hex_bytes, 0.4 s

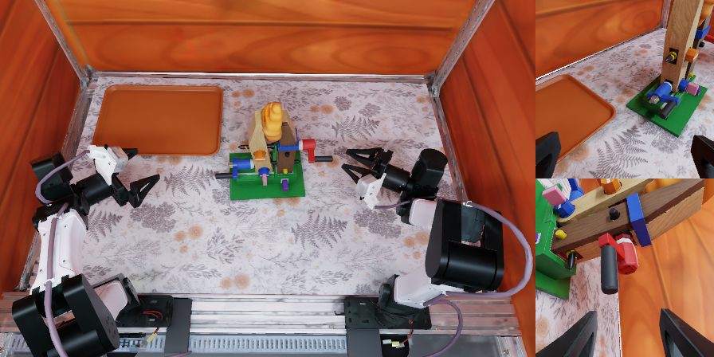R 221 788 480, -86 10 50, 8 -94 33, 45. L -261 745 433, 72 25 64, 66 0 -75, 86. Camera 957, 2 88 48, 100 -3 0

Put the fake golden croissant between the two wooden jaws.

844860751799752B797F88008008008008008000D6
